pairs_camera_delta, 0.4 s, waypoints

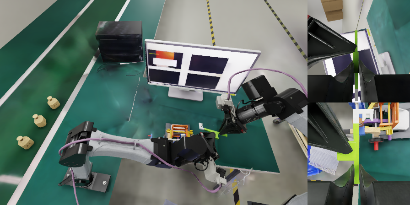R 261 110 662, -73 44 53, 10 -69 72, 7. L 226 129 653, 88 -10 47, -29 66 69, 7. Camera 869, 0 -61 -79

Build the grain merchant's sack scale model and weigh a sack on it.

R: position x=+0 y=-1 z=+0 rotation rx=-0.3 ry=+0.1 rz=+0.0 grip=+12 | L: position x=+0 y=+0 z=+0 rotation rx=+0.6 ry=+0.1 rz=-0.1 grip=-7
